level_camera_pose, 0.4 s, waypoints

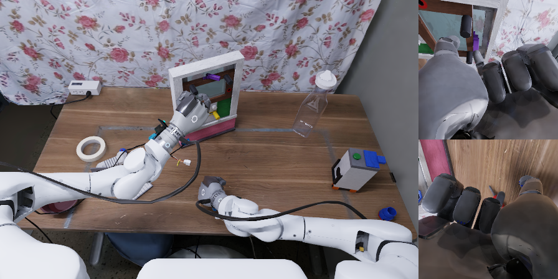R 49 920 418, 42 81 42, 72 -1 -70, 35, tips -41 -145 233, -37 -189 235, -13 -144 135, 8 -147 132, 29 -154 129. L -33 634 620, -15 24 96, 65 -71 28, 30, tips -60 146 225, -60 185 225, -25 147 126, -5 153 128, 13 161 121. Camera 968, 1 81 59, 100 -2 0
R512730354542581542572499430035t500500500i500500500m500500500r500500500l500500500 L492659405485524596565429528030t500500500i500500500m500500500r500500500l500500500

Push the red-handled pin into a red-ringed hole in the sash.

R491731357553564555572500431038t500499500i500501500 L492659405485524596565429528032
